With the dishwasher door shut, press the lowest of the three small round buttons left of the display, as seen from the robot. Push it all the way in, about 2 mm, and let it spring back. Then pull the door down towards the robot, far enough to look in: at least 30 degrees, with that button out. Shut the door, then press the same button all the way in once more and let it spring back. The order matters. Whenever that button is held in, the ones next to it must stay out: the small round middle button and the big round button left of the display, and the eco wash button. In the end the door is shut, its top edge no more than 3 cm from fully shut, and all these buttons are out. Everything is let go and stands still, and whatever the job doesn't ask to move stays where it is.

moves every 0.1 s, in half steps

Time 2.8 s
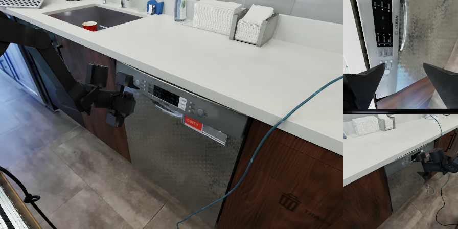C539 R469614408554550568472587459086

R488522492508504508500
R494514496506504504500
R498506498
hold
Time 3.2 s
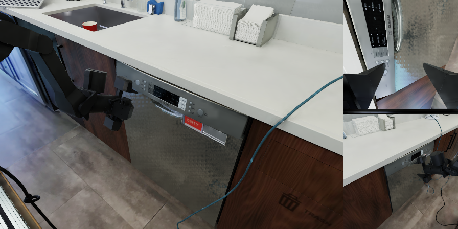C539 R468616407554549568469587463086

hold
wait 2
R504504512504500496500
R508510522508500494500
R510508526510500492500
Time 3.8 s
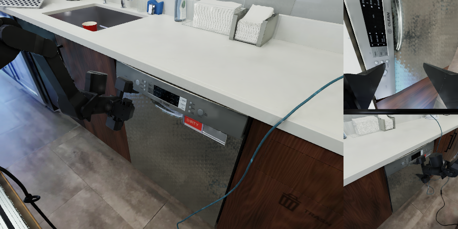C539 R468617410555545570471589466086

R508510522510500492500
R508508522510500492500
R506508520508500494500
R506506518506502494500
